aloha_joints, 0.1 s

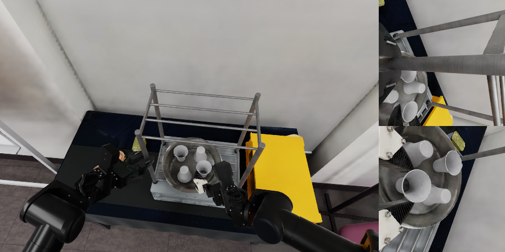R joints -40 -43 78 -106 -75 23 -37, 528 -16 193, 65 35 -67, 47 -88 0, 54. L joints 13 33 0 -126 25 45 -17, 493 192 349, 74 -47 -47, -53 -85 0, 18. Camera 152 3 1051, 57 7 -82, 12 -99 0
[0.220, 0.569, 0.003, -2.197, 0.439, 0.786, -0.305, 0.22, -0.701, -0.758, 1.362, -1.857, -1.302, 0.397, -0.646, 0.65]

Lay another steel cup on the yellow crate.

[0.220, 0.569, 0.003, -2.197, 0.439, 0.786, -0.305, 0.00, -0.693, -0.826, 1.352, -1.974, -1.316, 0.397, -0.692, 0.15]
